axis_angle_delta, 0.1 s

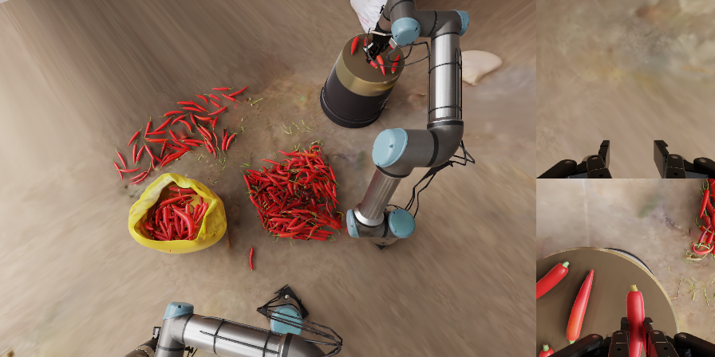R 589 -612 404, 1 0 -100, 19 98 0, 16. L 220 689 217, 0 0 -100, -76 65 0, 49. Camera 200 232 1328, 24 -19 -95, -61 -79 0

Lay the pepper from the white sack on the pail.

right position: -1.1 -1.9 0.6; rotation: 0.34 0.18 0.92 0.3; gripper: 1.7
left position: 0.0 0.0 0.0; gripper: 5.0
